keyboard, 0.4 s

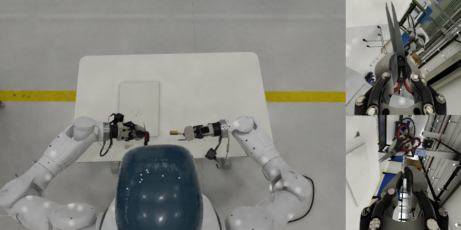R 73 1087 337, -99 3 -16, -1 -99 -17, 7. L -108 1124 360, 93 35 12, 21 -76 61, 15. Camera 1306, 2 93 36, 100 -2 0

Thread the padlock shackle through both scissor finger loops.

R> x7 L> d31 f8 s8 k15 q2 l5 x15
